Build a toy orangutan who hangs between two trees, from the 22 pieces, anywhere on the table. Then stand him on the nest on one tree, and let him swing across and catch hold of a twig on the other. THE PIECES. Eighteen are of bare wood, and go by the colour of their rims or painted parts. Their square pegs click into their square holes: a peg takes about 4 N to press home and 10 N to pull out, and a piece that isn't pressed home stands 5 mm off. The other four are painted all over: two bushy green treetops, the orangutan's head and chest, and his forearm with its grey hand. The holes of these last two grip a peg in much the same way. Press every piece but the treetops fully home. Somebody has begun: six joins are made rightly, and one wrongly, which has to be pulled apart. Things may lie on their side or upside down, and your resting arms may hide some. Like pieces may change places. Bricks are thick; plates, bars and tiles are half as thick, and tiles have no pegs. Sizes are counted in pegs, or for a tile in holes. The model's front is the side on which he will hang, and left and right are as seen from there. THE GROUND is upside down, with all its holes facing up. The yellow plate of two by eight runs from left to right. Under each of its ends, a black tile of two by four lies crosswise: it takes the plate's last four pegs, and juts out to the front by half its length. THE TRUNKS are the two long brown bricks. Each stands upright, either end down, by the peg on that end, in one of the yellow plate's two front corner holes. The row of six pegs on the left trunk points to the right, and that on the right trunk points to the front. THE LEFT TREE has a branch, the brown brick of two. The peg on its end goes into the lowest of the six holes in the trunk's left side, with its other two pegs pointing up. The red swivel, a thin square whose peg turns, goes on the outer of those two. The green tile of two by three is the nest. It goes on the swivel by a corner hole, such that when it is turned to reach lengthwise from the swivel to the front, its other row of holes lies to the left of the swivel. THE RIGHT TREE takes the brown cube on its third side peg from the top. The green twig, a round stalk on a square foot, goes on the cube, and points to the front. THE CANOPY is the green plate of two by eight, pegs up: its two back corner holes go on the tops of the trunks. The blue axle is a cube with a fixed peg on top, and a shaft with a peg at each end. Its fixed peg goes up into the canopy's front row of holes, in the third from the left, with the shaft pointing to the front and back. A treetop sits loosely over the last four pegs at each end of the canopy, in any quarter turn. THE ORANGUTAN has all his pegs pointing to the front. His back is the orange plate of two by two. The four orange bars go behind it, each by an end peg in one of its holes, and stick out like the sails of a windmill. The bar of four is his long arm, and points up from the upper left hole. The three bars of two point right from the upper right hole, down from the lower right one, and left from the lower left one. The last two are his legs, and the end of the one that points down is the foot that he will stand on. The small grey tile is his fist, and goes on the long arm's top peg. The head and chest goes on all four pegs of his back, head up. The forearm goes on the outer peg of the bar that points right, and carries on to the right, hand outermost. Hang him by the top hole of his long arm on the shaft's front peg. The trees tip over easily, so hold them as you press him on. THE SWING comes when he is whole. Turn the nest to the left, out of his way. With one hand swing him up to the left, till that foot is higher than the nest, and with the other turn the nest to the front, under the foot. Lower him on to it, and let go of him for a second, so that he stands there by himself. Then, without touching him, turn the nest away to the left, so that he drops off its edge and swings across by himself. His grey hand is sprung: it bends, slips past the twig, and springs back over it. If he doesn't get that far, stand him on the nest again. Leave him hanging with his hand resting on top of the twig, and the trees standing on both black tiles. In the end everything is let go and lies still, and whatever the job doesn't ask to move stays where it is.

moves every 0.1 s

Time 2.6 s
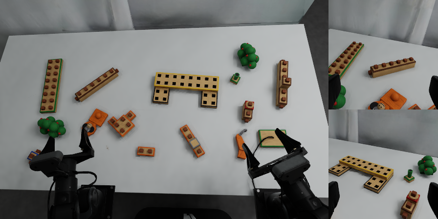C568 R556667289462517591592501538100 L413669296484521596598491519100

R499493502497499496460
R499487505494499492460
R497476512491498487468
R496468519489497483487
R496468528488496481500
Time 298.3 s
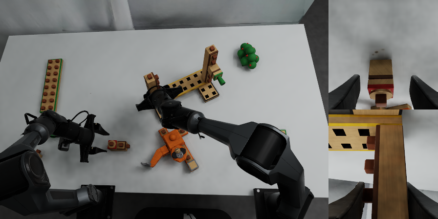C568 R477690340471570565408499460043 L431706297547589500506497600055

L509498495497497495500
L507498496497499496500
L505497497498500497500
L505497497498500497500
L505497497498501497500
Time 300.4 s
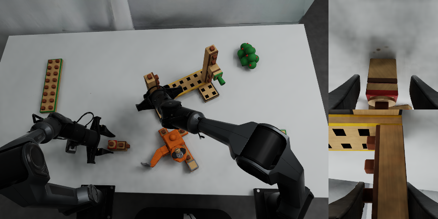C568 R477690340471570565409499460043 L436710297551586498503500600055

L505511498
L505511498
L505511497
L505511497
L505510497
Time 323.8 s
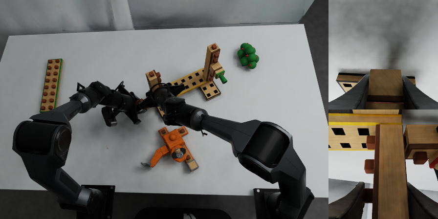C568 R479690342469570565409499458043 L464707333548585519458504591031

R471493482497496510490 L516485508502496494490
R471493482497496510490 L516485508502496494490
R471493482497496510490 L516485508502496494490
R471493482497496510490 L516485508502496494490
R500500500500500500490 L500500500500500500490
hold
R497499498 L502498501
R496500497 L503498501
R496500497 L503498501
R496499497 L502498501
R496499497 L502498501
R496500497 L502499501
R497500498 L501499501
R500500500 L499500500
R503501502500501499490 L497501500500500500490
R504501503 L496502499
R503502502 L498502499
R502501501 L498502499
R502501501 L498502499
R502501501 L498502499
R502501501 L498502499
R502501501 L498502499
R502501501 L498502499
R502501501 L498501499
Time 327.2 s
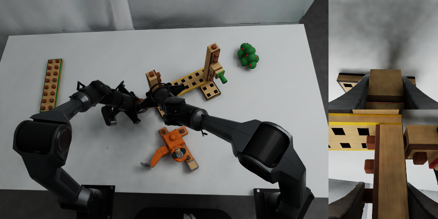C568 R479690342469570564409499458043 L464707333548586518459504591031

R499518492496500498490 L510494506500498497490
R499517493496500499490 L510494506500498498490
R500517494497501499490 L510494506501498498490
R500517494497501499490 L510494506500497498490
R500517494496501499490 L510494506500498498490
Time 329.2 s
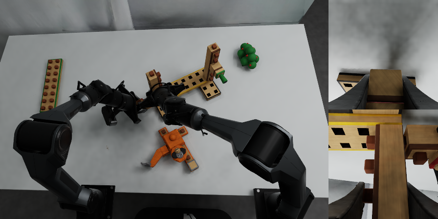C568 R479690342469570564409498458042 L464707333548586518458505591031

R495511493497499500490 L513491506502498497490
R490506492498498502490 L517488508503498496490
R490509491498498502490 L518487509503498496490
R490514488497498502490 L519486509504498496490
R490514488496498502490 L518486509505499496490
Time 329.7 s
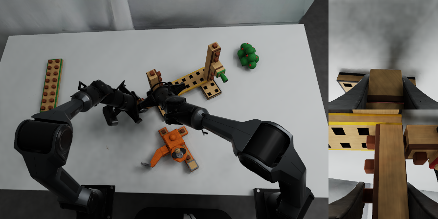C568 R480690343470570565409499458042 L465707333548586519457505590031

R488512488496498503490 L517486508505500497490
R487512487496498503490 L516486507504500497490
R487513486496498503490 L515486507504500497490
R490506491498499502490 L509490504503502499490
R492500494499499503490 L505493502503503501490
R493497496500500502490 L502495501503504502490
R494499496 L502495502503503502490
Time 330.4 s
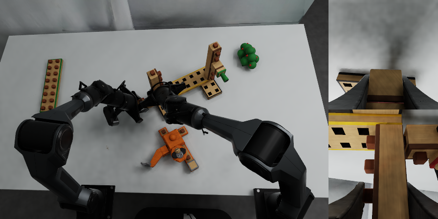C568 R480690343470570565409500458042 L466707333548586519456505590031

R495496497 L499497500503504503490
R496493499501500502490 L497498499503505504490
R497491500 L495500498503506504490
R498489501502501502490 L492502497502506505490
R498487503503501502490 L491503496502507506490
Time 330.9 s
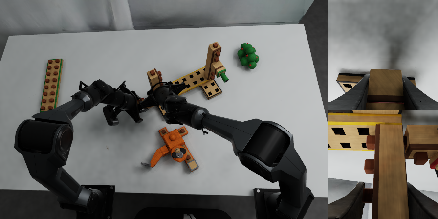C568 R480690343470570565409500458042 L465707333547586519457504590031

R499485504503501502490 L490504495502507506490
R498484504503501502490 L490505495502507506490
R497484503503500502490 L491505495502506505490
R497484503503500502490 L491505495502506505490
R497484503503500502490 L492505495501505505490
R497484503503500502490 L492505495501505505490
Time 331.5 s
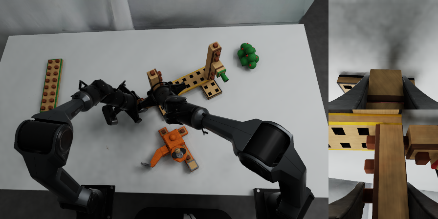C568 R480690343470570565409500458042 L465707333546587518458503591031

R497484503503500502490 L492505495501505504490
R497485503503500502490 L492505495501505504490
R497486502503500502490 L493505495501505504490
R498487502503501502490 L495504495501504503490
R498488502503500502490 L499502497
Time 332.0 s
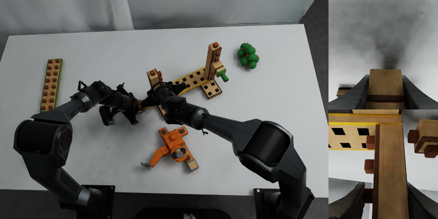C568 R480690343470570565409499459042 L461709332542589518461500592031

R498489503 L504497500
R499490502 L505496501
R498491501 L505496500
R498493501 L504497500
R498496501 L503497501
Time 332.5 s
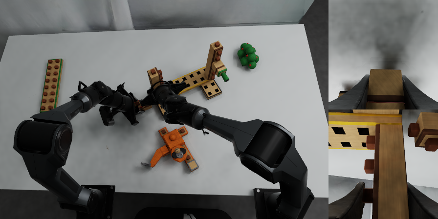C568 R480689344470569566408498460042 L462709332543589518462500592031

R498497501 L502497501
R498497501 L501498501
R498497500 L501498501
R498497500 L500498501
R498497500
R499498501
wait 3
R499499500500500500538
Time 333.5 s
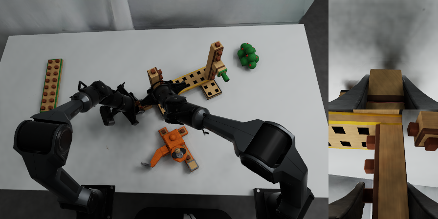C568 R480688344470568566409499460045 L462709332543588518462500592031

R499499500500500500538
R500499500500500500531
R502509498497502500512
R502514498496502500500
R502513497497502500500
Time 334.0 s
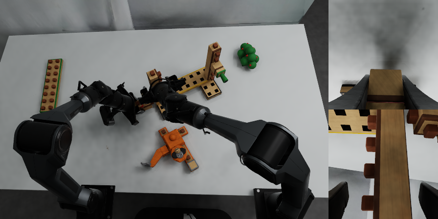C568 R479684345468566568409500458079 L462709332543588518462500592031

R502512497497502500500
R502510498
R502507499
R502505499
R501503499
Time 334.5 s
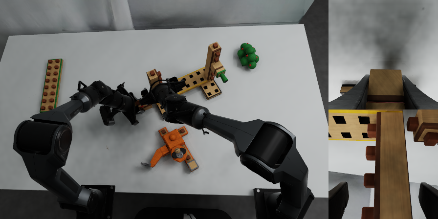C568 R480687344469568567409499459079 L462709332543588518462500592031

hold
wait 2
L501499502500499499490
L502497503
L502496504500499497490
L502496504500499497490
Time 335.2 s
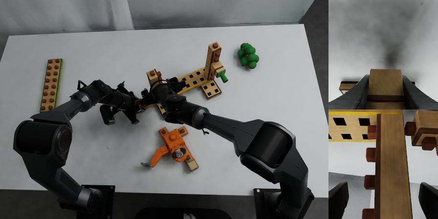C568 R480687344469568567409499459079 L463708333545588518462500592031

L502498503
hold
hold
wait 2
R503492493
R506485486
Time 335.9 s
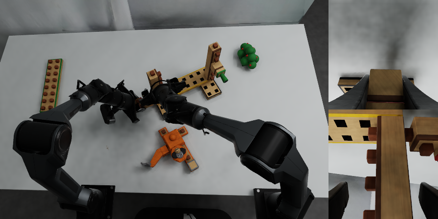C568 R480687343470568566408499460079 L463707334546587519461500592031

R512475476499502502500
R514465469499504504500
R512470474497508508500
R510478482495512510500
R508487488494514512500
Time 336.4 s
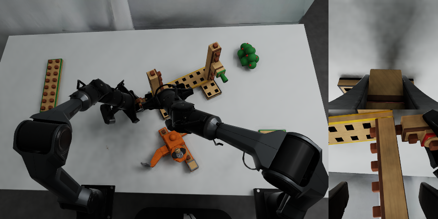C568 R485678334471569567405490470079 L463707334546587519461501592031

R507490491494514512500
R506491492494514512500
R506490492494514511500
R506490492494514511500
R506490492495514512500
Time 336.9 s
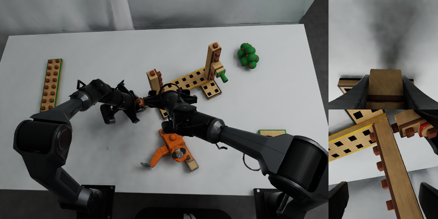C568 R488676331475571566404474491079 L463707334546587519461501592031

R506490491495514512500
R506490491494514513500
R506490491494515513506
R507490491494516514506
R508490490494518514500
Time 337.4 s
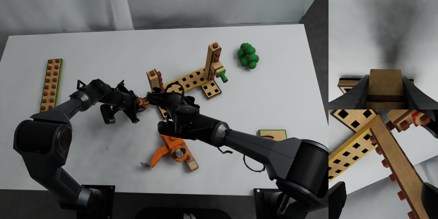C568 R491673328477572566410458515085 L463707334546587519461501592031

R508490489493518515500
R508490489493519515500
R508490489493519516500
R509491489493519515500
R509491489494519515500
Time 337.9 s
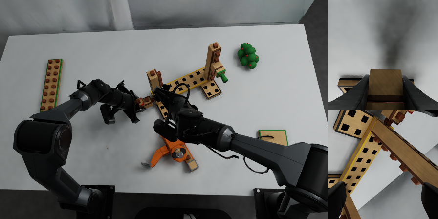C568 R495671325482574565428445542085 L463707334546587519461501592031

R509491489494519515500
R509491488494519515500
R509491488494519515500
R509491488494519516500
R509491489494519516500
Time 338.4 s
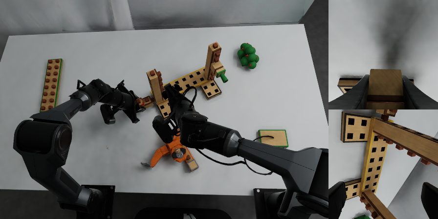C568 R499669320485576563455438564085 L463707334546587519461501592031

R509492489494519515500
R509492488494519515500
R509492488494519515500
R509492488494520515500
R509493488495520514500
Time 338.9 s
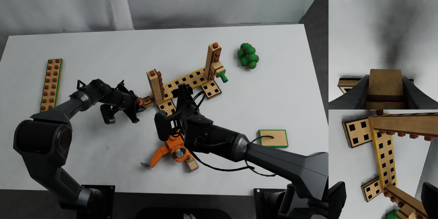C568 R502667316488578561487438577085 L463707334546587519461501592031

R510493488495520514500
R510493488495520514500
R507496490495519515500
R504500492495519515500
R496509499494518516500
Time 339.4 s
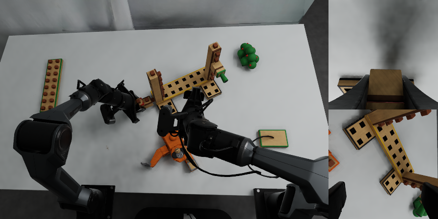C568 R505667312490580559521444580085 L463707334546587519461501592031

R489516504494518516500
R483524509493518517500
R480529513493518517500
R480529514494517517500
R480528514494517518500
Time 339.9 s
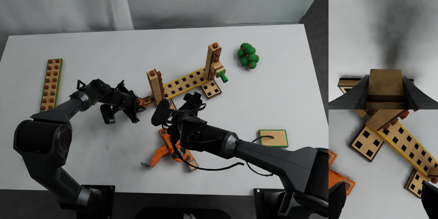C568 R500679315488583554552459575085 L463707334546587519461501592031

R481527514494517518500
R482528514493518517500
R484528513493518517500
R484528513493518517500
R484527514493518517500
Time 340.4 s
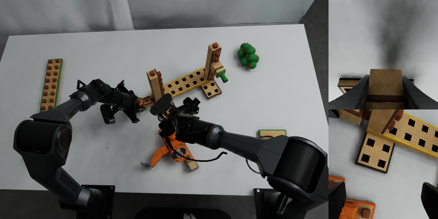C568 R496693319485586549577479561085 L463707334546587519461501592031

R485525513493517516500
R488515510496512512500
R489511510498509510500
R489508510499506508500
R490508510499505507500
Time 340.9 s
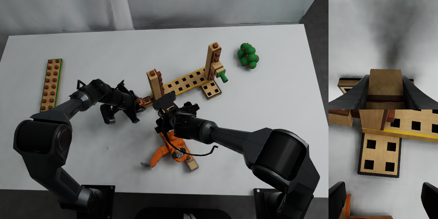C568 R493703321483587545588493547085 L463707334546587519461501592031

R491506510500503506500
R492504510500503505500
R492502509501502504500
R492502509501502504500
R492502509501502504500
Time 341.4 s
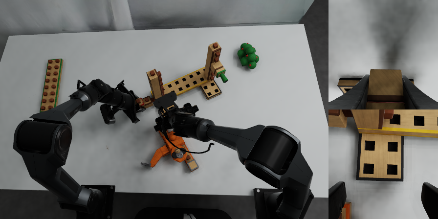C568 R492707323482588544591497542085 L463707334546587519461501592031

R492501509501501504500
R493499508501500504500
R494496507502499503500
R494495506502499503500
R494495505
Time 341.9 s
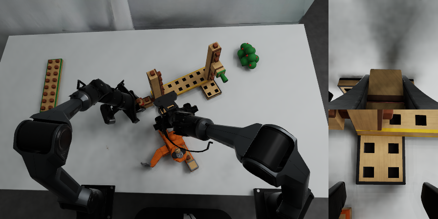C568 R492708324481588544591499541085 L463707334546587519461501592031

R495495505
R495495505
R496495504
R497496503
R498498502
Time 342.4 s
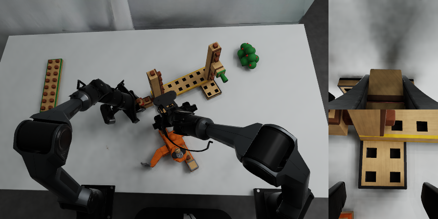C568 R491707325480587545591500542085 L463707334546587519461501592031

hold
hold
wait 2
R499506503
R497511506
R497513507
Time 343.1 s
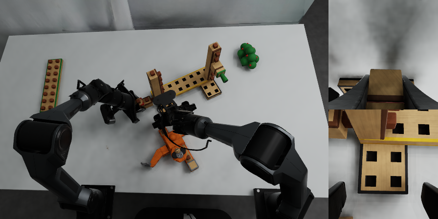C568 R490709326479587545591500542085 L463707334546587519461501592031

R498510505
R498508504
R498507503
R498507504
R498508504
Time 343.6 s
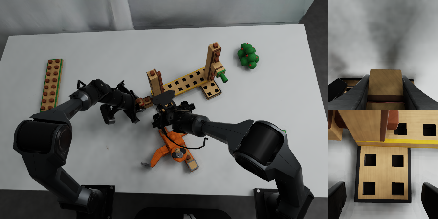C568 R489713328479587545591500542085 L463707334546587519461501592031

R498508504
R498507503
R499505502
R499503501
hold
